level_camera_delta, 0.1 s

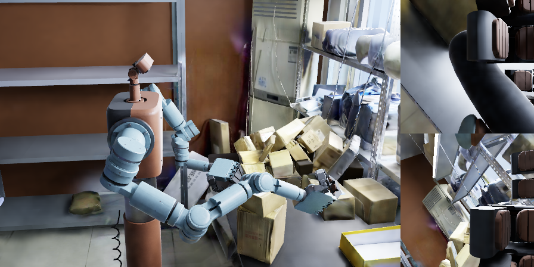R 435 636 1302, 7 -48 88, -55 -75 -36, 42, tips -73 -72 109, -80 -123 116, -58 -137 114, -14 -82 62, 5 -91 50. L 146 867 1611, 24 95 20, 96 -21 -16, 28, tips -71 81 101, -75 121 111, -50 128 109, -12 82 61, 8 91 51. Base. Head 0 50. Camera 966, 0 34 94, 100 0 0

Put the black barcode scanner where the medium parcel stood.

R500500500500500500503t500500500i500501500m500501500r500500500l500500499 L494491498497504497472t500500500i500500500m500500500r500500500l500500500 B500500500
